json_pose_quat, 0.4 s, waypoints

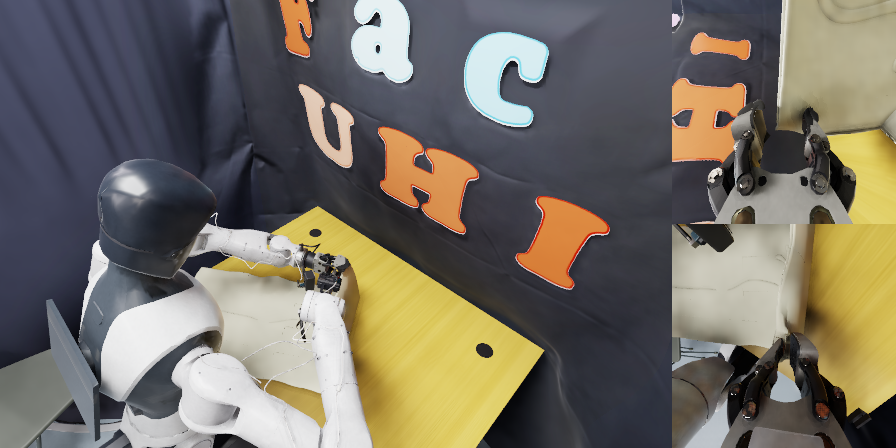R 393 -156 249, 36 35 -86, 56 -82 -10, 9. L 591 -36 233, 43 -90 -8, -4 7 -100, 48. Camera -106 -716 1264, 53 55 -64, 72 -70 -1
{"right": {"position": [0.393, -0.156, 0.249], "rotation": [0.124, -0.927, -0.270, -0.231], "gripper": 0.009}, "left": {"position": [0.591, -0.036, 0.233], "rotation": [0.150, -0.165, 0.717, -0.660], "gripper": 0.048}}

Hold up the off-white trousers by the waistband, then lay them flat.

{"right": {"rotation": [0.124, -0.926, -0.271, -0.231], "gripper": 0.000}, "left": {"position": [0.595, -0.040, 0.236], "rotation": [0.150, -0.165, 0.715, -0.663]}}
